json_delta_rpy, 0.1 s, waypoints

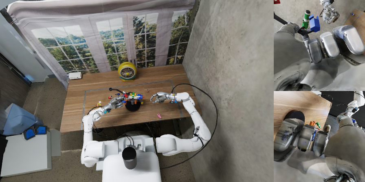R 430 -203 275, -50 83 -25, -80 -32 51, 26, tips -36 -148 238, -35 -181 238, -11 -149 138, 8 -150 135, 27 -154 126. L 450 39 360, -7 -82 56, 47 -53 -71, 6, tips -48 159 228, -48 174 229, -27 152 133, -6 155 129, 17 164 122. Camera -182 -35 1406, 55 -3 -84, -7 -100 -1

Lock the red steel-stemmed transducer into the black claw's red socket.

{"right": {"position": {"x": 10.0, "y": -16.8, "z": -19.8}, "rotation": {"roll": -9.5, "pitch": -10.4, "yaw": 0.8}, "grip": 0.30, "thumb": {"thumb_x": 0.5, "thumb_y": -1.0, "thumb_z": -0.3}, "index": {"index_x": 0.1, "index_y": 0.2, "index_z": -0.1}, "ring": {"ring_x": 0.0, "ring_y": 0.1, "ring_z": 0.1}}, "left": {"position": {"x": 0.2, "y": 0.1, "z": -0.7}, "rotation": {"roll": 0.4, "pitch": -0.3, "yaw": 0.4}, "grip": 0.00, "thumb": {"thumb_x": -0.5, "thumb_y": -0.9, "thumb_z": 0.5}, "ring": {"ring_x": 0.0, "ring_y": 0.0, "ring_z": -0.1}}}
